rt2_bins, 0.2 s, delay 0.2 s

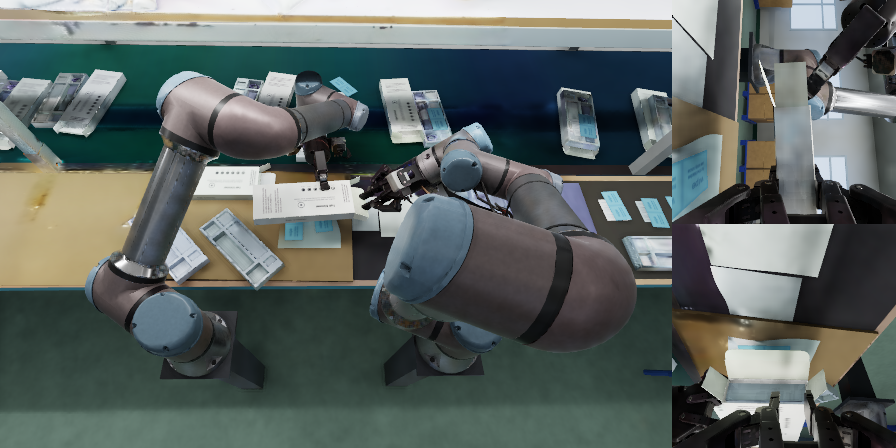R 329 -109 147, -8 74 -67, -99 -12 -1, 27. L 380 0 122, -99 -17 0, 0 1 100, 32. Camera -175 -5 930, 49 -3 -87, -1 -100 2

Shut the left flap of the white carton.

0 130 130 111 128 128 129 255 128 128 128 128 128 128 255
